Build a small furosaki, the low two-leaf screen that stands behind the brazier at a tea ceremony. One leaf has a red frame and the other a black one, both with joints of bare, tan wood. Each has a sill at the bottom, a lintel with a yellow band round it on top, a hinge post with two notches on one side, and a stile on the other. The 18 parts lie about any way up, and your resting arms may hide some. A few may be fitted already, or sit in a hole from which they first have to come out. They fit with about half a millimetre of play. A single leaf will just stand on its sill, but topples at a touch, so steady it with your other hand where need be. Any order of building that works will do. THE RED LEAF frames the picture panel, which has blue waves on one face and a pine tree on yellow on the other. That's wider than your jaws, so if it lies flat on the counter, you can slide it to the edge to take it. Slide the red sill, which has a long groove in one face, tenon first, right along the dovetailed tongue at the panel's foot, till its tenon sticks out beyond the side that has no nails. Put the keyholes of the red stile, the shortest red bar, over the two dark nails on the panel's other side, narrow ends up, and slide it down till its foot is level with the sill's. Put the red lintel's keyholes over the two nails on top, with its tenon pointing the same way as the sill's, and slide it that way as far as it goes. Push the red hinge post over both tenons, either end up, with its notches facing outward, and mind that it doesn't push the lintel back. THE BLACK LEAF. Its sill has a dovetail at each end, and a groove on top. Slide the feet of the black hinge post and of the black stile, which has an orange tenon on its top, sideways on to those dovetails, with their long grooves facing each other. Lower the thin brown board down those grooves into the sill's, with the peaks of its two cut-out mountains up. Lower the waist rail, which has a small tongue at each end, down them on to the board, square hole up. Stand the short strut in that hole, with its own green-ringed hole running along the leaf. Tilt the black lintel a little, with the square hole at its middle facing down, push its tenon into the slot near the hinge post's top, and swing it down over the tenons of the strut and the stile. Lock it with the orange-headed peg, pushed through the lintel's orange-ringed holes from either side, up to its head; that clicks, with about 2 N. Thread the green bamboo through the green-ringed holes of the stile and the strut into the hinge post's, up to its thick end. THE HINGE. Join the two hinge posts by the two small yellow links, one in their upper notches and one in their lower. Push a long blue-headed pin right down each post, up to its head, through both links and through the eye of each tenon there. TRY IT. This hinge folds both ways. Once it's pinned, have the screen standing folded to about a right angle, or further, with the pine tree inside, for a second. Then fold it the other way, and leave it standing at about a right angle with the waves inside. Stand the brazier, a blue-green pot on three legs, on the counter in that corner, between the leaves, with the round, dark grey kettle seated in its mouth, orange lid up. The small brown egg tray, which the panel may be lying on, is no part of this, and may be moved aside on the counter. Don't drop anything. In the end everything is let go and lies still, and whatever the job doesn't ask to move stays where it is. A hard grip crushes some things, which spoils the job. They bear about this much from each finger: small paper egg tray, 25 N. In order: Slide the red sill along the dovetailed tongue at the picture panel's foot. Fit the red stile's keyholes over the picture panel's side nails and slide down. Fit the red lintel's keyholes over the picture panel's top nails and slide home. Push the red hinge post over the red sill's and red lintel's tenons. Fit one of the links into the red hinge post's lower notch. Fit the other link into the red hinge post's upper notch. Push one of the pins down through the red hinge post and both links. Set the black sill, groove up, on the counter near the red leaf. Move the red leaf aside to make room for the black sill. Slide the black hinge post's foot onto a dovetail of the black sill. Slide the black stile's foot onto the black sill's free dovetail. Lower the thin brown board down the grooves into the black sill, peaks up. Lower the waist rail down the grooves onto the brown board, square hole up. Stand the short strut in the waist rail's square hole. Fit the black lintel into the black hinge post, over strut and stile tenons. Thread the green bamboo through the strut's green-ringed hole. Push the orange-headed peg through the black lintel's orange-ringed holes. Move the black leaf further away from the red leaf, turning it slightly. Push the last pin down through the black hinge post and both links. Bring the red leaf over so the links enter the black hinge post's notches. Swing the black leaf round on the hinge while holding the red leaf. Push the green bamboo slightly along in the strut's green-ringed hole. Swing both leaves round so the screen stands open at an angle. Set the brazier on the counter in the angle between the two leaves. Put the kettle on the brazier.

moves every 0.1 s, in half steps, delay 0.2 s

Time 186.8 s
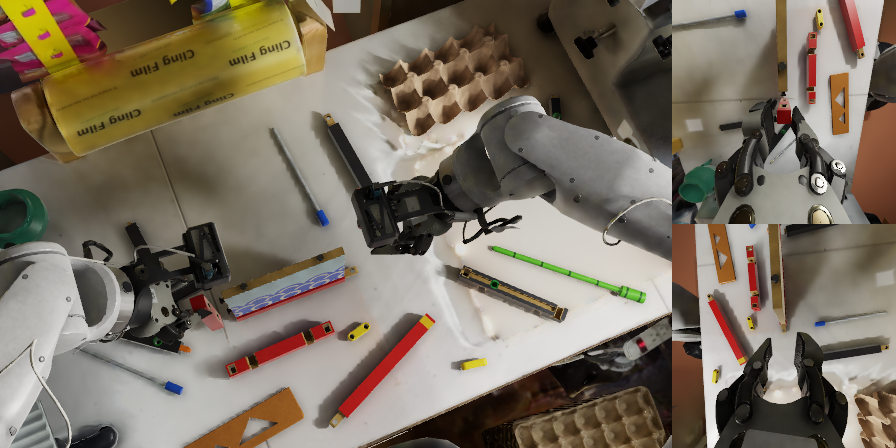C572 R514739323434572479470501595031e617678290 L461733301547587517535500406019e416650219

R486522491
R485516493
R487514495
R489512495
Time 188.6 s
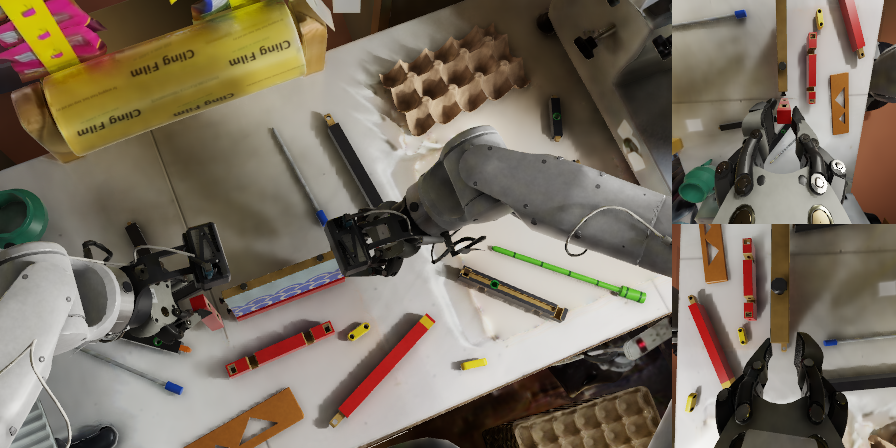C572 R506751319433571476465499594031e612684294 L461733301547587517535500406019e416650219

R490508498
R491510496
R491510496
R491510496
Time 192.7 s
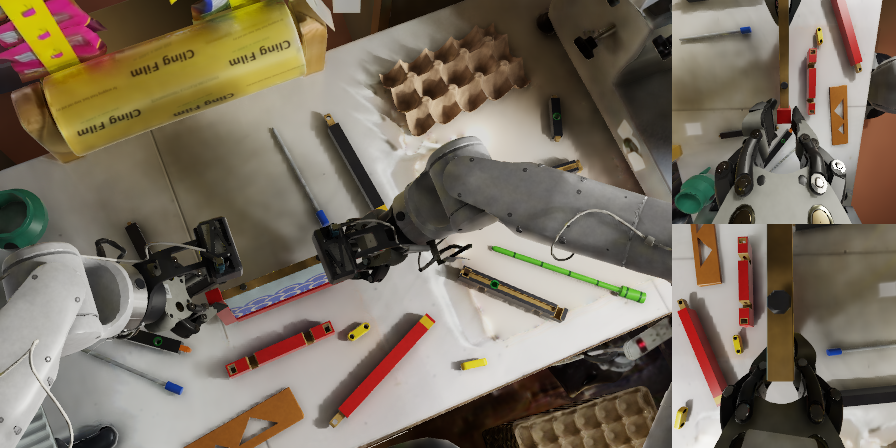C572 R502754318433571477465498594013e609685296 L466733303550584520537500407019e415653220

L504498499
L504500499
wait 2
L502502500
L502506500
L502508500
L502508498
L502510498502500498490
L502508498
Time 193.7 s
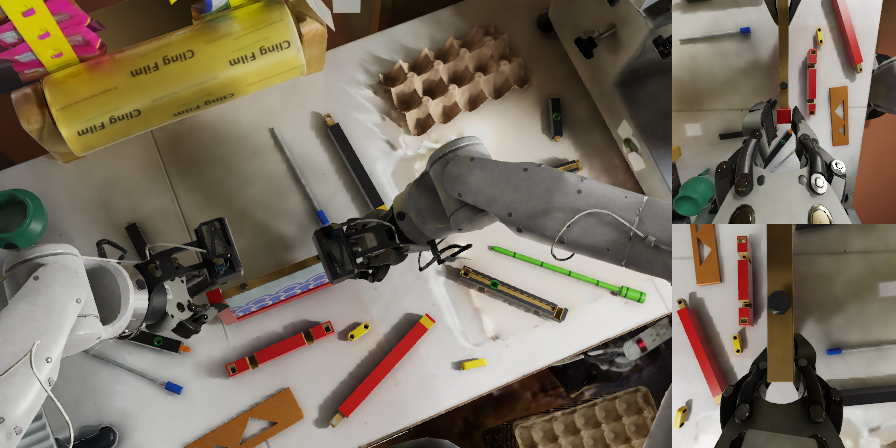C572 R502754318434571477465498594013e609685296 L466733303551584520537500407019e414654220

L502508498
L502510500
L502510498
L502504498
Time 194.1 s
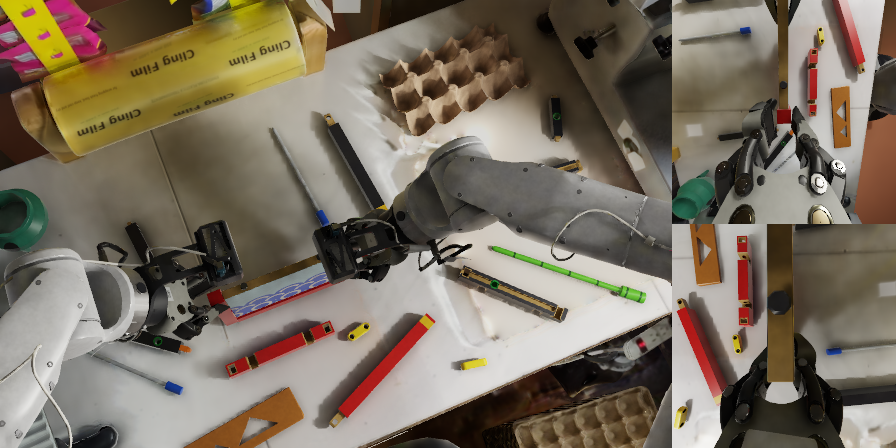C572 R502754318434571477466498594013e609685296 L466735303551583521537501407019e414655220

hold
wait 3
L502500500
L502500500500500500514
L502500500500500500510
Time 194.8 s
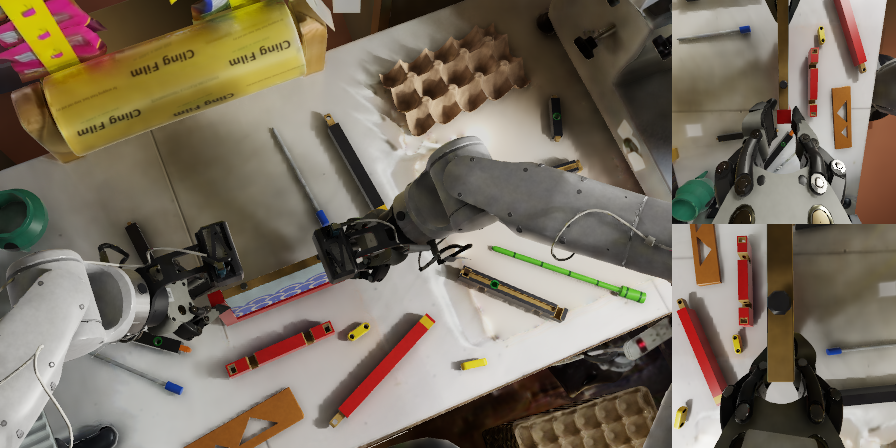C572 R502754318434571477466498594013e609685296 L466736303551583521537501407019e414655220

L500500500500500502507
L494504501
L494502501
L494502501
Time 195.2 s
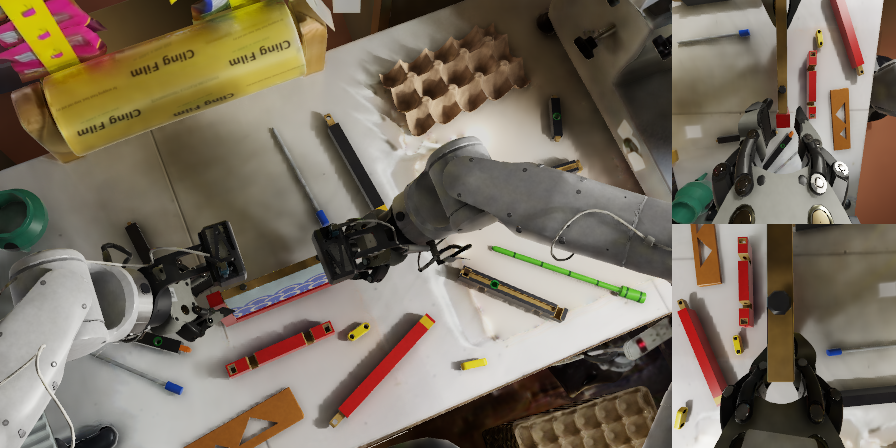C572 R502754317433571477465498594013e609685296 L467735303552583521537501407028e414655220

L496500499
hold
hold
hold
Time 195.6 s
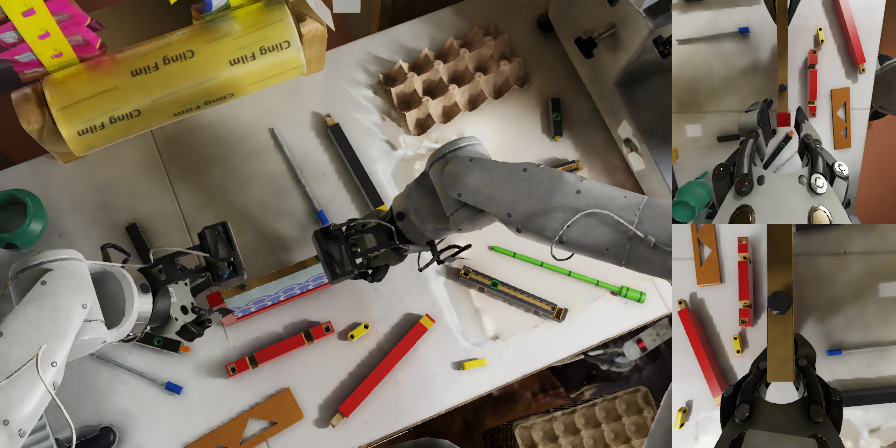C572 R502754317433571477465498594013e609685296 L467735303551583521537501407028e414655220

hold
L492490498
L487480495
L485474495
L490480498
L490480498
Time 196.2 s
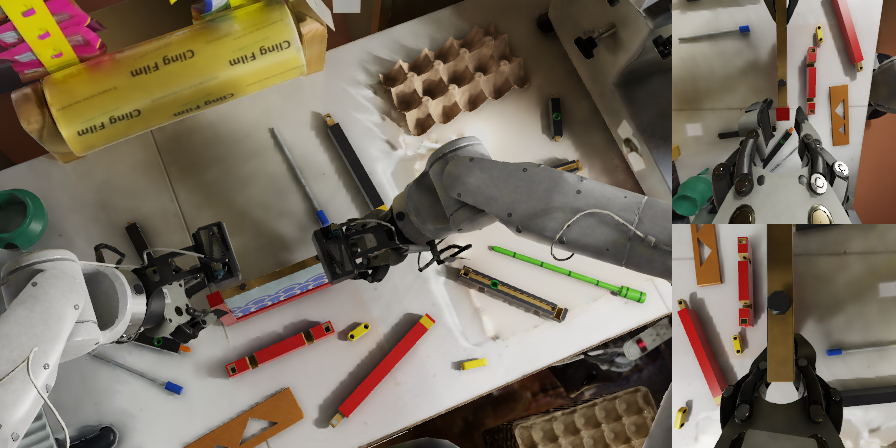C572 R502754318433571477465498594013e609685296 L465733302551583521537501407028e413654219

L487478495
L482474496
L488480497
L494490501
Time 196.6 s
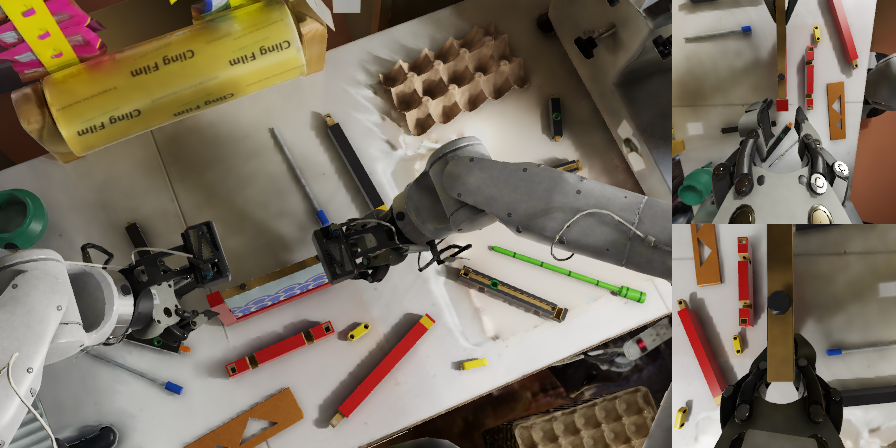C572 R502754318433571477465498594013e609685296 L463729301551584521537501407028e413652216

hold
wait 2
L488490508502494500500e501496496
L461468526504478501500e501486484
L424434547508458502500e503476470
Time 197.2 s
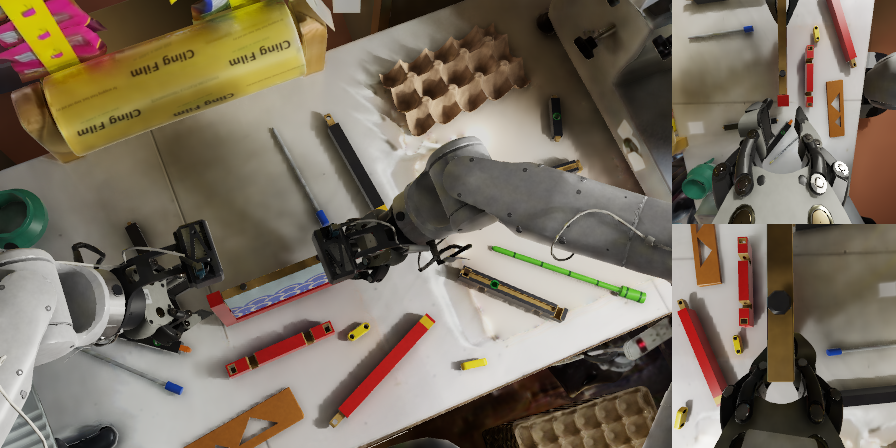C572 R502754318433571477465498594013e609685296 L461727301551583521538501407028e413651214

L395406557510444500500e505468458
L381386549511438494500e506464452
L378378533510440492500e507466448
L388384514506446489500e507472450
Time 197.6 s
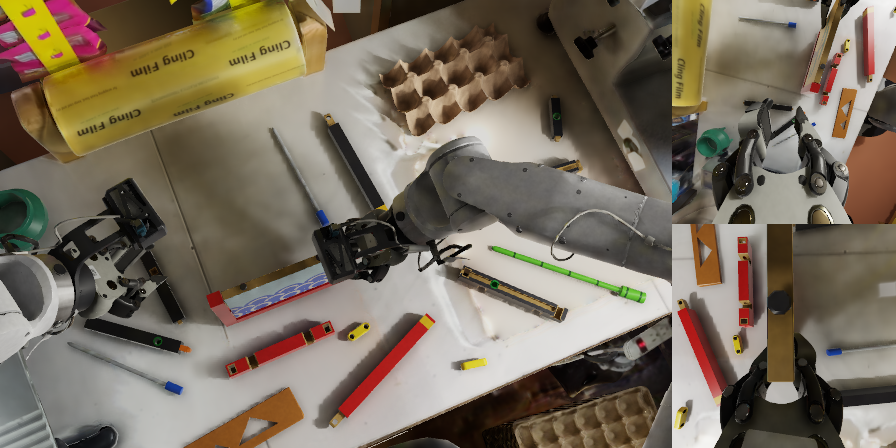C572 R502754318433571477465498594013e609685296 L445713310542582540565504424028e413647209

L416404502506456489500e505480458
L447440497504472493500e502488472
L480474498503490497500e502494490
L496494501
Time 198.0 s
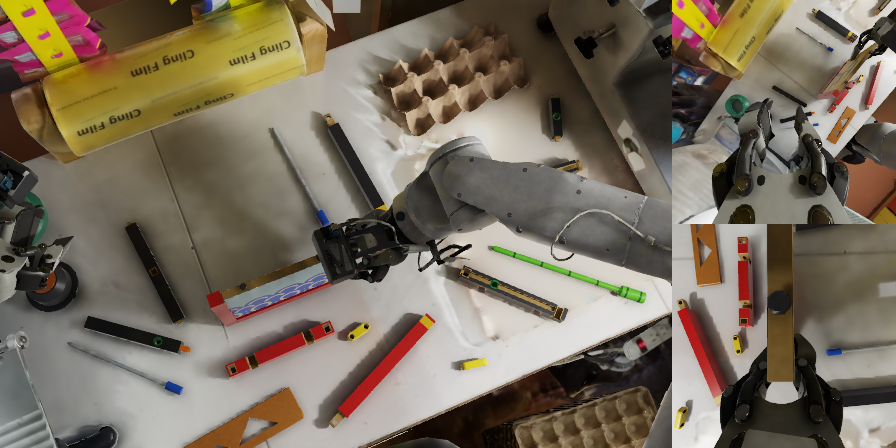C572 R502754318433571477465498594013e609685296 L426693313530577556588501452028e415642200

hold
hold
hold
R500500500500500500514
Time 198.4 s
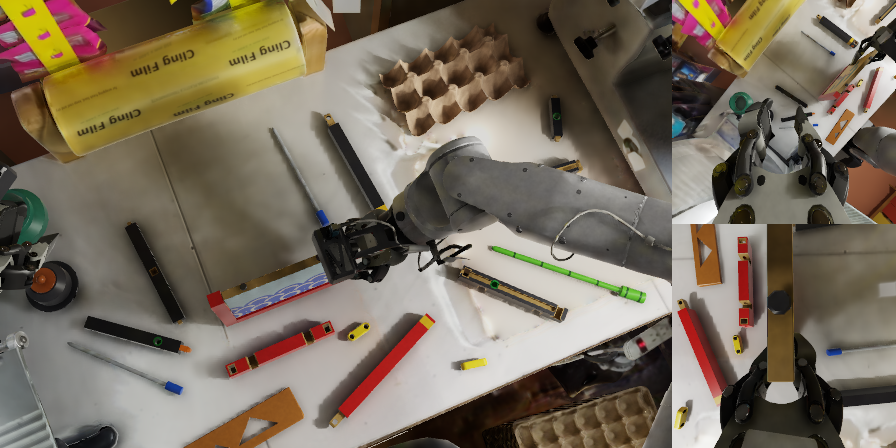C572 R502754318433571477465498594013e609685296 L424691313529576558589501454028e415641199

R500500500500500500514
R500500500500500500512
hold
hold
hold
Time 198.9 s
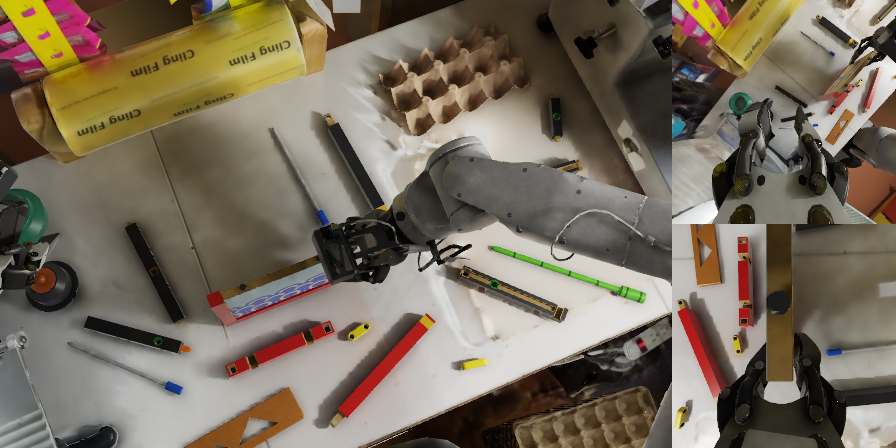C572 R502754318433571477465498594025e609685296 L424691313529576558589501454028e415641199

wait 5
R519482506
R536462514
R544450522502502500514
R545452520502502500514
R546452514502500498509
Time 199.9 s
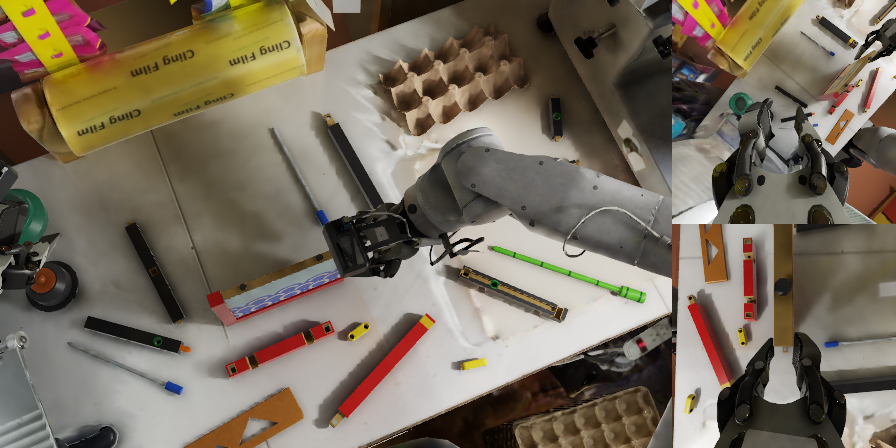C572 R507750319434571476465499594028e612683294 L424691313529576558589501454028e415641199

R547454510503498497500
R534468487509492486500
R524484464517486477500
R512496447518482473500
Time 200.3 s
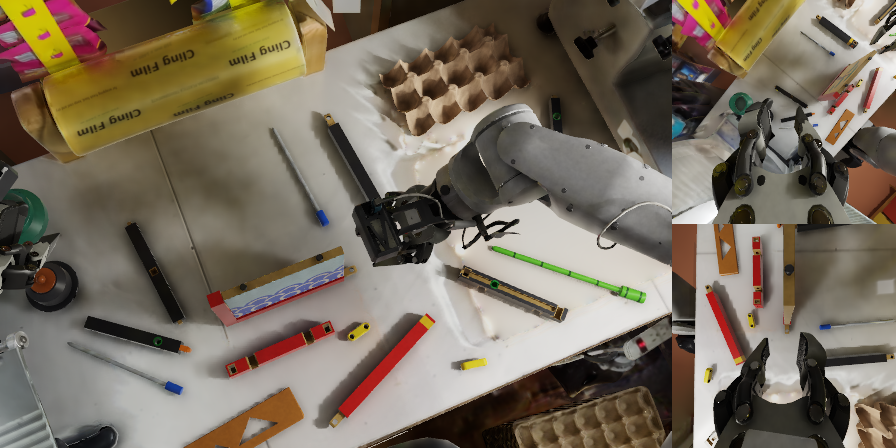C572 R516741321436574477464498593039e618680290 L424691313529576558589501454028e415641199

R506502446518482473500
R504506444518482473500
R505506442518482473500
R507508442518482473500
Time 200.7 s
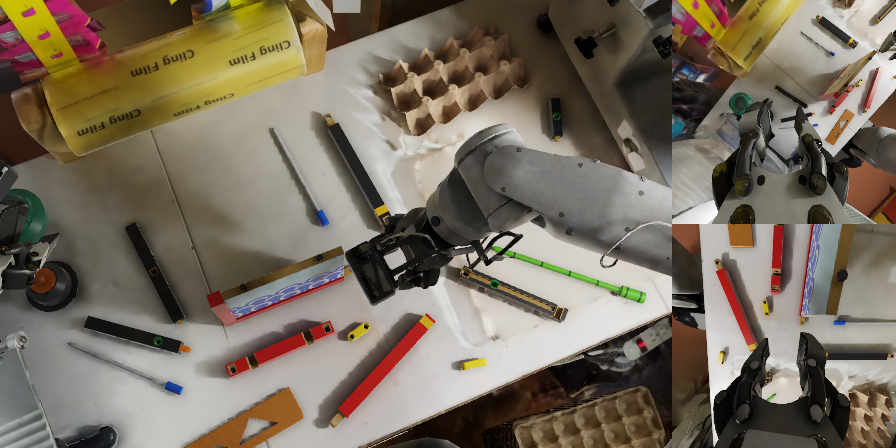C572 R519740311454587481453495588039e616673289 L424691313529576558589501454028e415641199

R505508442518480473500
R506508444518480473500
R506508444519482471500
R506510444519482471500
